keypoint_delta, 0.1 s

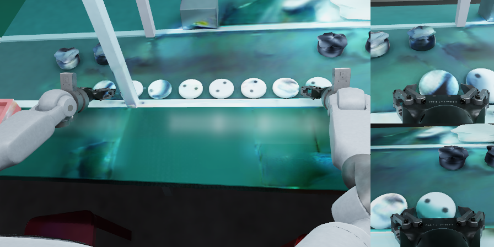R 343 853 742, 8 62 78, 100 0 -10, 95. L -410 849 816, 13 61 78, 99 0 -17, 95. Camera 855, -10 80 59, 99 12 0

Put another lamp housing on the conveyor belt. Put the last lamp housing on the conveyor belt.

R499482481495500500503500500 L495482481505501500496501501
